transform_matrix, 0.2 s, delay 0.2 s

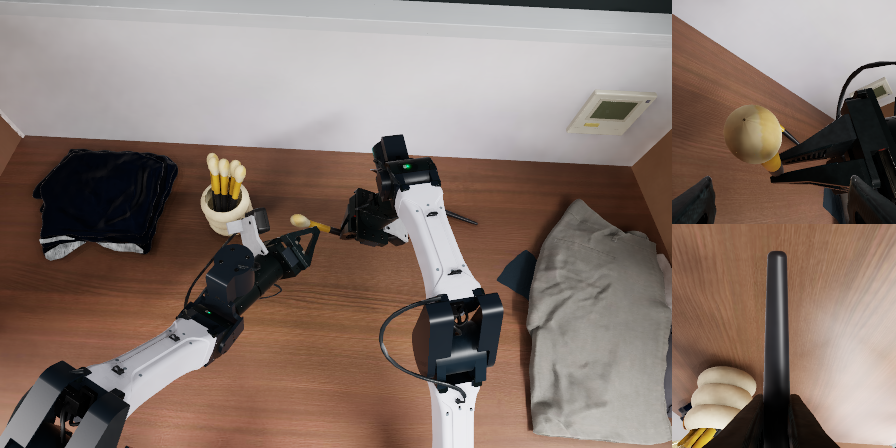R 455 -65 142, 2 49 -87, -100 -5 -5, 11. L 419 17 191, 79 -56 -24, -17 -59 79, 63. Camera 65 -45 903, 47 0 -88, 5 -100 2
right matrix: 0.065 -0.998 0.019 0.455 -0.870 -0.047 0.492 -0.065 -0.489 -0.048 -0.871 0.142; gripper: 0.011
left matrix: 0.586 -0.175 0.791 0.419 0.584 -0.586 -0.562 0.017 0.562 0.791 -0.241 0.191; gripper: 0.063

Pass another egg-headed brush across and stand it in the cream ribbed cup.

right matrix: 0.066 -0.997 0.027 0.454 -0.846 -0.041 0.532 -0.057 -0.529 -0.057 -0.847 0.154; gripper: 0.000
left matrix: 0.581 -0.159 0.798 0.442 0.601 -0.578 -0.552 -0.001 0.549 0.800 -0.241 0.186; gripper: 0.064
